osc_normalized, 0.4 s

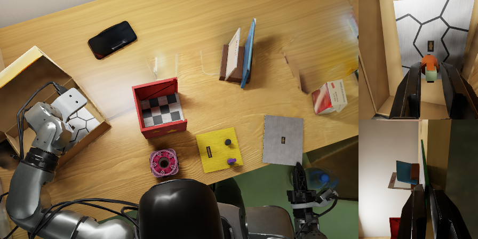R 100 -315 2, 99 -12 -1, -1 0 -100, 4. L 293 276 78, 10 4 -99, -79 -60 -10, 17. Camera 97 10 942, 19 -3 -98, -15 -99 0

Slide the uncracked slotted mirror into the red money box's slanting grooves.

[-0.043, -0.006, -0.001, 0.009, 0.004, -0.037, 1.00, 0.000, 0.000, 0.000, 0.000, 0.000, 0.000, 1.00]
